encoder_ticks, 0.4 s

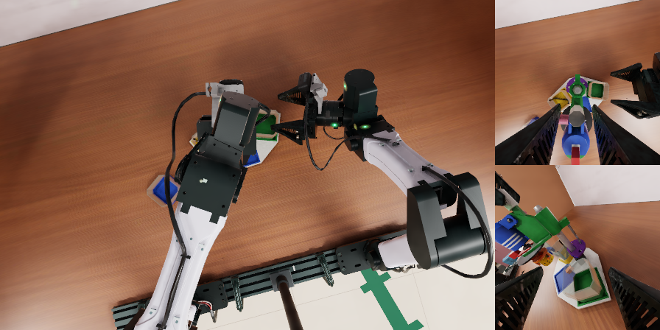R joints 1 108 50 20 -64 -5, 394 -93 119, 33 90 -28, 77 -43 -47, 93. L joints -34 105 103 -61 -9 -18, 383 25 233, 48 -13 -87, -24 -97 1, 45. Camera 263 22 888, 4 -1 -100, -26 -97 0
2055,3279,2612,2276,1317,1990,93,1663,3242,3221,1358,1942,1844,45

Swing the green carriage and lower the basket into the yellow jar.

2055,3279,2612,2276,1317,1990,94,1663,3242,3211,1363,1942,1844,44
